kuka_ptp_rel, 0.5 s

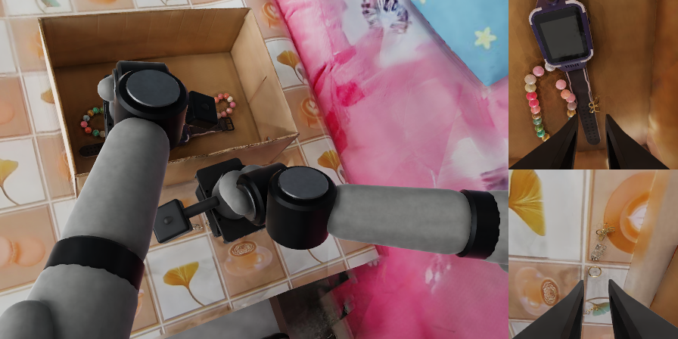R joints -50 19 -76 -87 -11 53 -58, 425 -30 28, -2 0 -100, 99 10 -2, 24. L joints -44 4 -44 -52 -43 20 -75, 566 66 41, 0 0 -100, -99 17 0, 26. Camera 310 166 629, 25 -41 -88, -32 -89 32

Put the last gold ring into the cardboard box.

R: PTP_REL {A1 1.42, A2 -1.01, A3 0.01, A4 1.46, A5 -0.84, A6 -0.79, A7 0.92}
R: GRIP(24.2)
L: PTP_REL {A1 0.15, A2 0.03, A3 0.03, A4 0.19, A5 -0.19, A6 -0.22, A7 -0.01}
L: GRIP(25.8)
